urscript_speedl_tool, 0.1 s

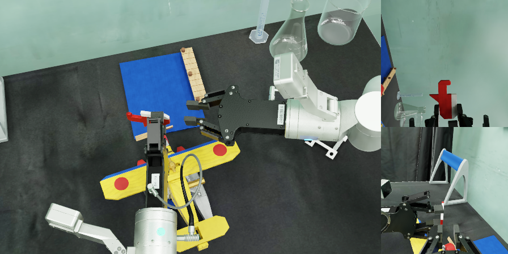R 6 589 389, -98 14 16, 13 -17 98, 19. L -48 603 374, 0 -8 100, -7 -99 -8, 29. Camera 821, 0 85 53, 100 0 0

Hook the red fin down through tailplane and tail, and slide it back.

speedl(in_tool([0.000, 0.000, 0.000, 0.00, 0.00, 0.00]), a=5) # right
rq_move(188) # right
speedl(in_tool([-0.022, 0.006, 0.009, -0.12, 0.08, -0.18]), a=5) # left
rq_move(255) # left
